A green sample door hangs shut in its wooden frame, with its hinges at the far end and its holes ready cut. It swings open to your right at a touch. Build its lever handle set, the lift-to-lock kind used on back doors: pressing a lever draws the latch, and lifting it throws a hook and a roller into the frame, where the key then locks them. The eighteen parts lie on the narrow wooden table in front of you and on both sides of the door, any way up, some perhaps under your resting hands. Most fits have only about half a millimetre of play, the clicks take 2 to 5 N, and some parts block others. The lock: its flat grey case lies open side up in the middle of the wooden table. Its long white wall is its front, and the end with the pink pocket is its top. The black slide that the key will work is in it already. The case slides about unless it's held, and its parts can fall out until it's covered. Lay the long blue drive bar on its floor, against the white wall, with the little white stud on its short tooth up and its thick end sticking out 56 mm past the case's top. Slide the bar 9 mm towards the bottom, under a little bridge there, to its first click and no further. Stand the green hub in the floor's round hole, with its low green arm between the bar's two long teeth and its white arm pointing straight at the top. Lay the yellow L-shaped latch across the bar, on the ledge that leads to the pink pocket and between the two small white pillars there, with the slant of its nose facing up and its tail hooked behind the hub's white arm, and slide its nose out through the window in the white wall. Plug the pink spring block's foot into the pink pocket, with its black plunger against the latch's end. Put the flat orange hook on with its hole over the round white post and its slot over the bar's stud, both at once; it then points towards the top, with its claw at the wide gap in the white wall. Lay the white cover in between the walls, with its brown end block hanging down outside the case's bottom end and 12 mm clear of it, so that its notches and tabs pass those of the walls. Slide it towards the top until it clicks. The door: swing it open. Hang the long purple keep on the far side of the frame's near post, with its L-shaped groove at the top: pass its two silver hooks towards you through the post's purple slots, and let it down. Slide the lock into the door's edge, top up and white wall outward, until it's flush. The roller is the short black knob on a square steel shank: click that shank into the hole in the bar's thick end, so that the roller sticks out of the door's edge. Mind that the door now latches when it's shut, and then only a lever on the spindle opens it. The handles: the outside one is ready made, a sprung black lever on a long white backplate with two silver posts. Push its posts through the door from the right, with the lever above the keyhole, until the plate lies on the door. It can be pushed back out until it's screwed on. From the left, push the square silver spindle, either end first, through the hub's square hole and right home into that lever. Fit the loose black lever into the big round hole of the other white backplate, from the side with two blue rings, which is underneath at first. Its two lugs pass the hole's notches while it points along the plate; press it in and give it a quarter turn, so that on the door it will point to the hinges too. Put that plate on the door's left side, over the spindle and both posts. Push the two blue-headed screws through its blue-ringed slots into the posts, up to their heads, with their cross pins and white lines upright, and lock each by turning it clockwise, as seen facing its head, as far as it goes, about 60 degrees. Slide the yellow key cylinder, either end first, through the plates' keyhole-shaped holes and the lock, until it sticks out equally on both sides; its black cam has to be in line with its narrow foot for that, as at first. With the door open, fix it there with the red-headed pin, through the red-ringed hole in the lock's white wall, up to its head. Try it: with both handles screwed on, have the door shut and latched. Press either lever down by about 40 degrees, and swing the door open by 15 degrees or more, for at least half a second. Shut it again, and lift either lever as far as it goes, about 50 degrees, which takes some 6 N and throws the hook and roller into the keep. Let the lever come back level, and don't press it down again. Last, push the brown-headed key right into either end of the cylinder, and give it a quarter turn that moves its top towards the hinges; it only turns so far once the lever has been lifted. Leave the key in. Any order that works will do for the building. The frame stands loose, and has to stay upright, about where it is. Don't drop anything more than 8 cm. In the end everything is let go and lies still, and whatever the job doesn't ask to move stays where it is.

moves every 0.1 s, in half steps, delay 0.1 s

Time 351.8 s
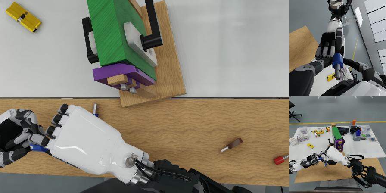C577 R425638244406535506471415544017e533645193 L419640248586452484537537585029e331616189

hold
L508498497
L516494495
L514492495
L512494497
L512496497500498500500
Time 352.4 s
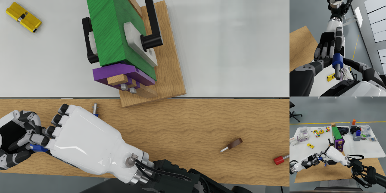C577 R425638244406535506471415544017e533645193 L422638247586452483537537585030e331616189

L512494497
L510494495
L506496497500500500484e501506490
L504498500498500500484e503506490
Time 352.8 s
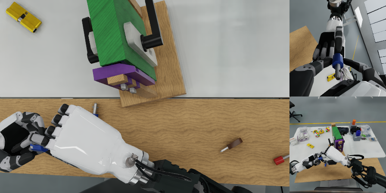C577 R425638244406535506471415544017e533645193 L424637246586452484536537586027e332616188

L502500500500498500478
L500500500500498500485
L500500500500500500488
L500500500500500500488
